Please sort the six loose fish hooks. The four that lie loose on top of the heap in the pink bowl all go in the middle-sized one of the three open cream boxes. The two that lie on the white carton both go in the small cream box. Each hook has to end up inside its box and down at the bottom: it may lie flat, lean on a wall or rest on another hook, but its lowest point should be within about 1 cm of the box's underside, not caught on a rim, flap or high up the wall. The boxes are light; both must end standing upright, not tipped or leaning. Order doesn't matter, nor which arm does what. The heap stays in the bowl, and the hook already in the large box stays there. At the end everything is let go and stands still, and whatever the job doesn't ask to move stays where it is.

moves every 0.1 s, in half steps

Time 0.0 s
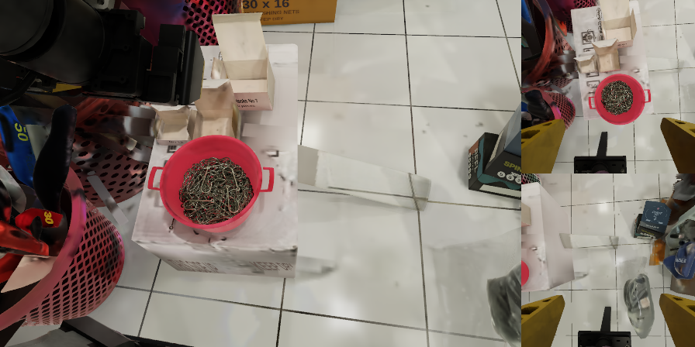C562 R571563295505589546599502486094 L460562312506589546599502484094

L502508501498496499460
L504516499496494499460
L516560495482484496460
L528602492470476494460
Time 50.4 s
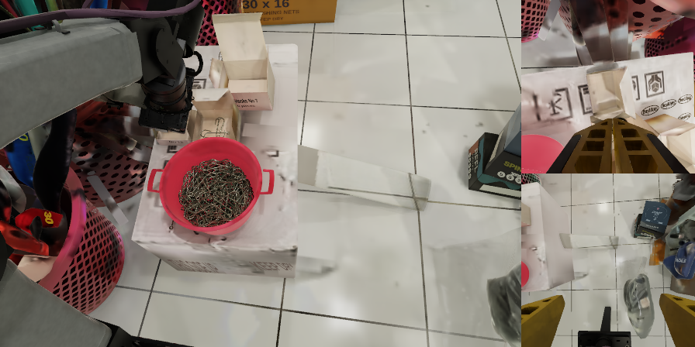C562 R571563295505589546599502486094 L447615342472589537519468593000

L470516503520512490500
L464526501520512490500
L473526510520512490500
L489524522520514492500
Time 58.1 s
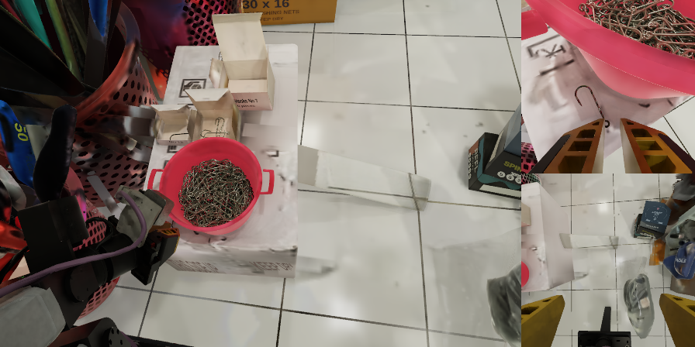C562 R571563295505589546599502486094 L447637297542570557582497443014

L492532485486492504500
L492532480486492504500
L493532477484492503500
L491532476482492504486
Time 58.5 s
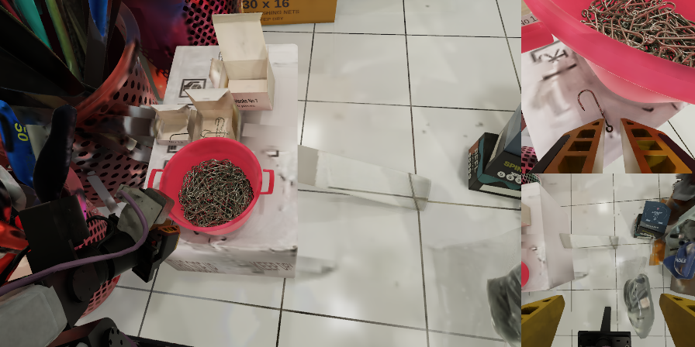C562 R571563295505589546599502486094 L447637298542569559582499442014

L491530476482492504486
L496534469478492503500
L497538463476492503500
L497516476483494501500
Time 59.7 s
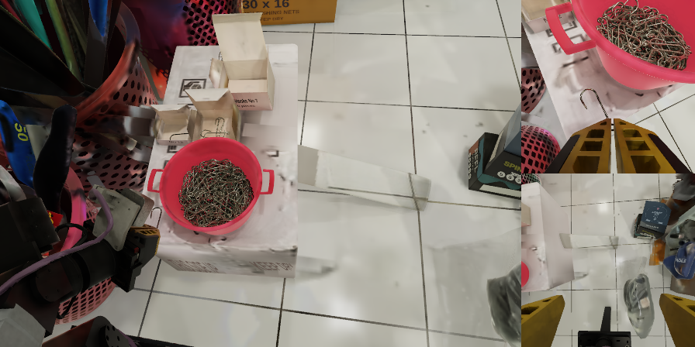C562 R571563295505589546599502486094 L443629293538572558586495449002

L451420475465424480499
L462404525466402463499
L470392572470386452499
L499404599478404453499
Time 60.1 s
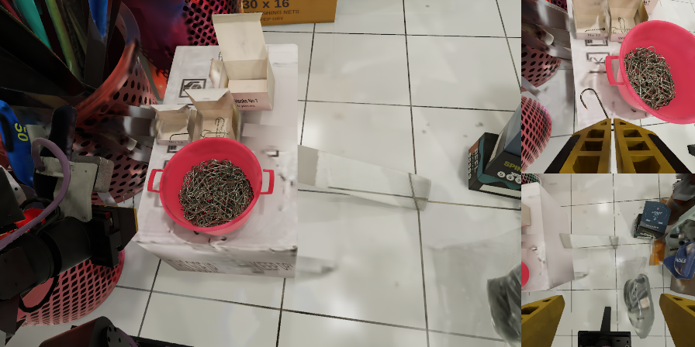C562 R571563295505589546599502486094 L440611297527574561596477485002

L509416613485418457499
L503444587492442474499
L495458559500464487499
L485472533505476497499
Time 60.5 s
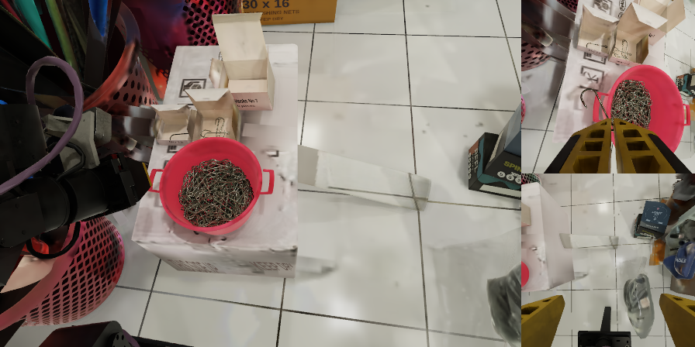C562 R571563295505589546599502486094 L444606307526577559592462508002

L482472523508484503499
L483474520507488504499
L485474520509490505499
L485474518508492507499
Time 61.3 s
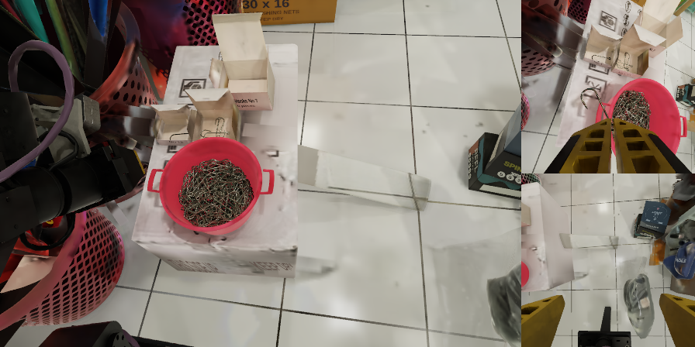C562 R571563295505589546599502486094 L442603310522575563592463512002

hold
hold
hold
hold
L498500512501488498499
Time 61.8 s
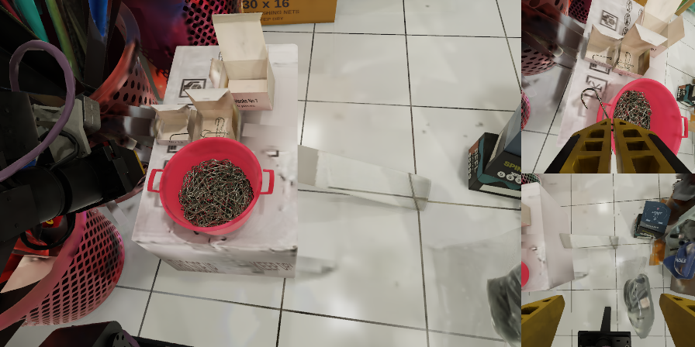C562 R571563295505589546599502486094 L442603310521575562592464512002

L496498524501474496500
L515510577497444478499
L533522623492416460500
L528544657493408445500
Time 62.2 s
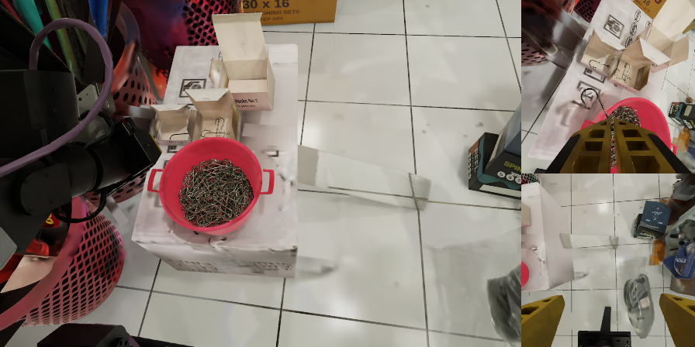C562 R571563295505589546599502486094 L447607321516577561583456534002

L509560669495404437500
L486552632506424449500
L481534601514446463500
L482532568516466478500
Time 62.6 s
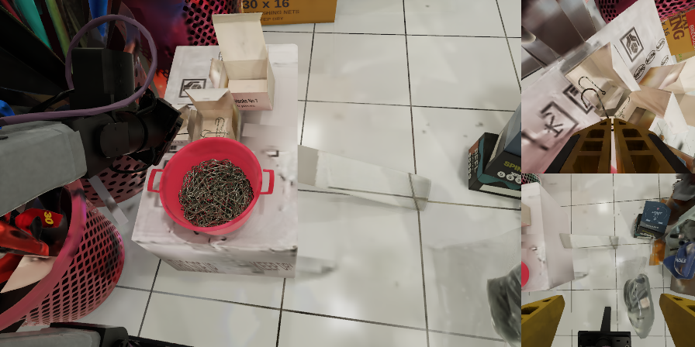C562 R571563295505589546599502486094 L448619340512577563555443560002

L487538551513478487500
L495550528506488494500
L497558508498492499500
L496546492496496501514
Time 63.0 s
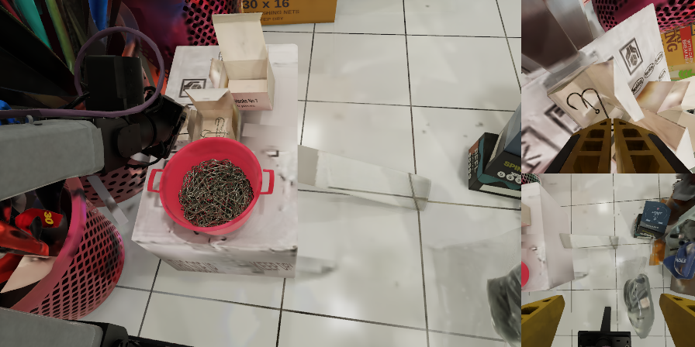C562 R571563295505589546599502486094 L447625346511574566549438561003

L495534484493498502510
L493524483493498502506
L496524482493498502500
L496524482493498502500
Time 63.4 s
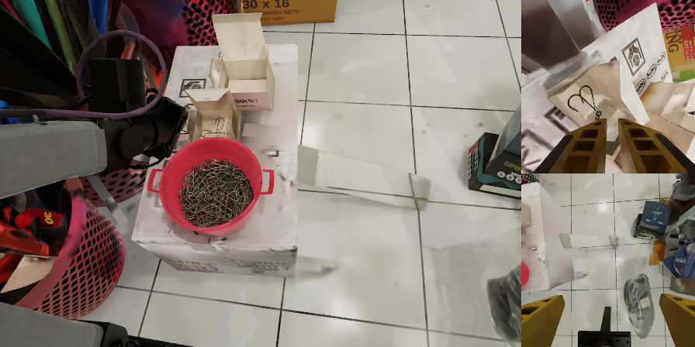C562 R571563295505589546599502486094 L447625346511574566549438562011

L494524481493498502500
L494524481493498502500
L494524481493498502500
L496522482493500502500
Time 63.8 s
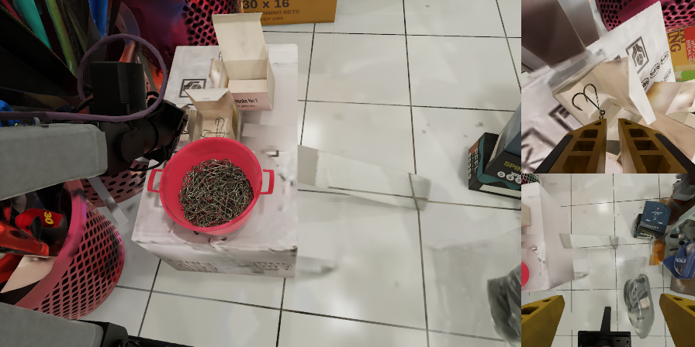C562 R571563295505589546599502486094 L447627345510575565549439562011

L497514489
L497508495
L499506497
L499504497
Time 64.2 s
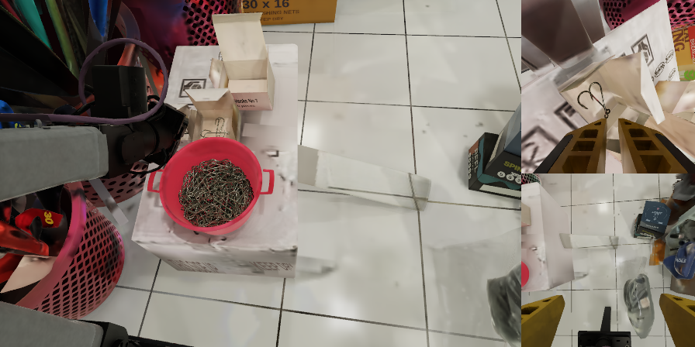C562 R571563295505589546599502486094 L447628344510576564549440563011

hold
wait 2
L497492489496500501500
L495482477491500501500
L490458472493502502500
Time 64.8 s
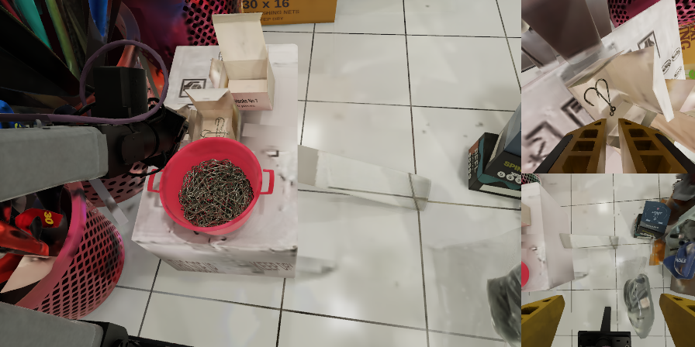C562 R571563295505589546599502486094 L447629341510578561549443566011

L486430472497502503500
L492420472497510514500
L502424469494518523500
L513426447499538535500
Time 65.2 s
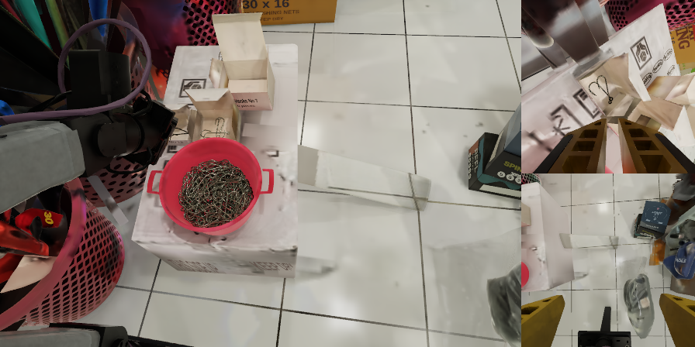C562 R571563295505589546599502486094 L445619337507580560554446565011

L521428423503556543500
L514442431506546532530
L502464448506530519530
L497496470501516511516
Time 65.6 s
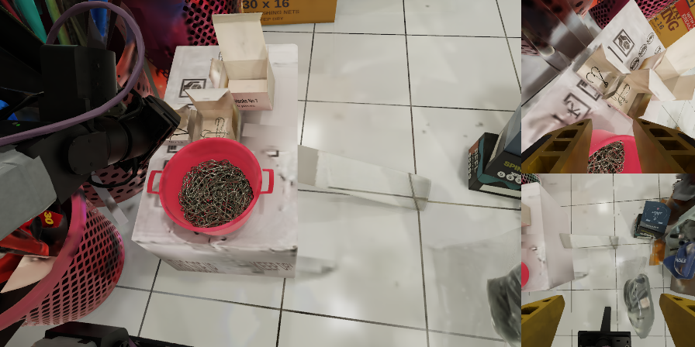C562 R571563295505589546599502486094 L447609329508577563572452550040

L500508481496510505500
L503500491499506502500
L503492497
L503492497
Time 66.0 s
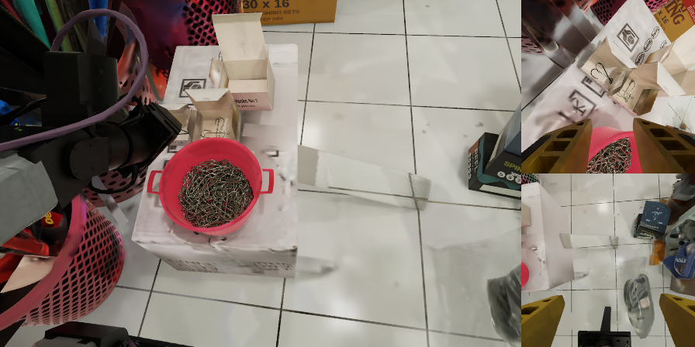C562 R571563295505589546599502486094 L447611328508578562574454549040

L503492497
L503492497
L503494497
L503496499
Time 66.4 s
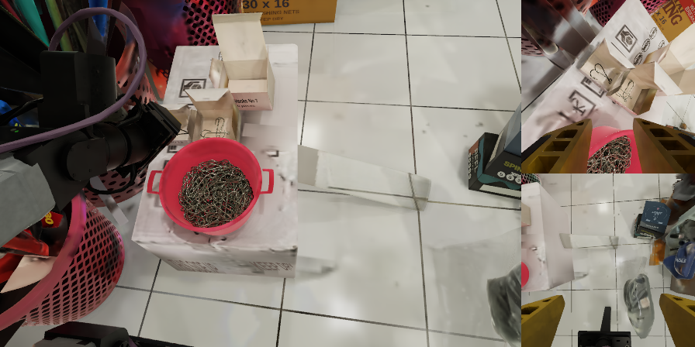C562 R571563295505589546599502486094 L447610328508578562575454548040

hold
hold
hold
hold
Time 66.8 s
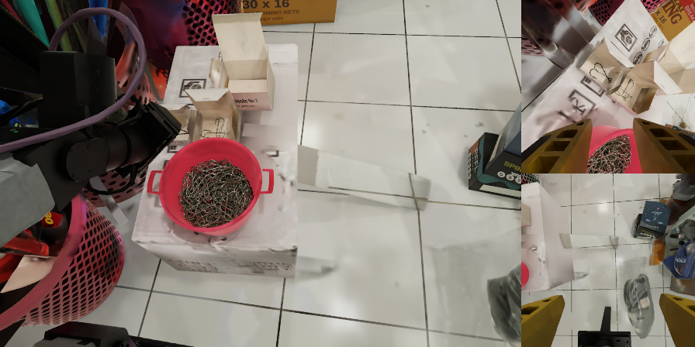C562 R571563295505589546599502486094 L447610327509578562575454548040

hold
hold
hold
hold
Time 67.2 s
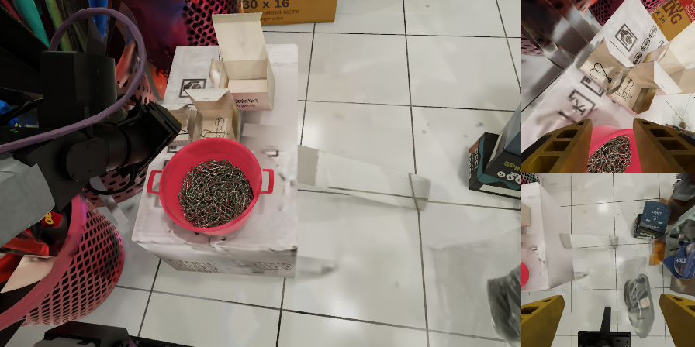C562 R571563295505589546599502486094 L447610327509578562575454548040

hold
hold
hold
hold
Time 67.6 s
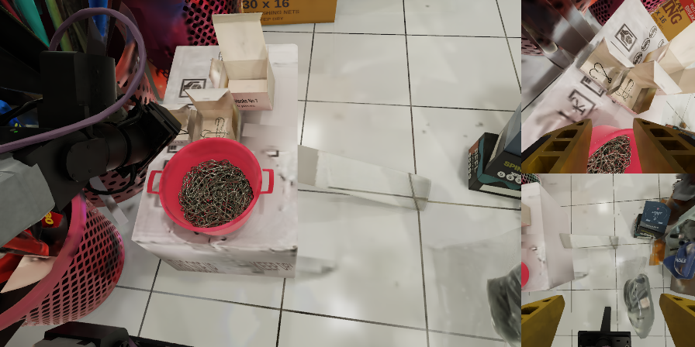C562 R571563295505589546599502486094 L447610327509578562575454548040

done
